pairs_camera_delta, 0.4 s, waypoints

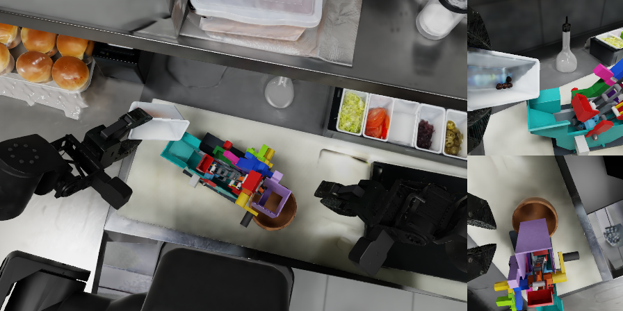R 193 90 831, -47 -1 88, -67 -65 -36, 21. L -204 -68 892, 51 -39 77, -46 63 62, 73. Camera 1110, 0 -24 -97

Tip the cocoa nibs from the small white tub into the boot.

R: position x=+0 y=+0 z=+0 grip=+1 | L: position x=+0 y=+15 z=+6 rotation rx=+13.4 ry=+1.4 rz=+9.5 grip=-14
